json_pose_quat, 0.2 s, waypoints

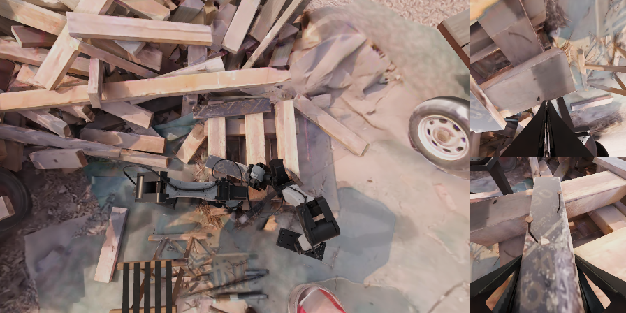R 223 -40 13, 1 77 -64, 100 -1 0, 75. L 84 73 48, -5 11 -99, -100 7 6, 3. Camera 50 -18 1168, 20 6 -98, 31 -95 0
{"right": {"position": [0.223, -0.040, 0.013], "rotation": [0.299, -0.645, -0.635, -0.301], "gripper": 0.075}, "left": {"position": [0.084, 0.073, 0.048], "rotation": [0.020, -0.680, 0.730, 0.060], "gripper": 0.003}}

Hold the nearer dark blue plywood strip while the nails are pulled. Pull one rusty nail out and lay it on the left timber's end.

{"right": {"position": [0.218, -0.057, -0.011], "rotation": [0.274, -0.680, -0.627, -0.264], "gripper": 0.034}, "left": {"position": [0.089, 0.064, 0.023], "rotation": [0.099, -0.694, 0.706, 0.100], "gripper": 0.000}}
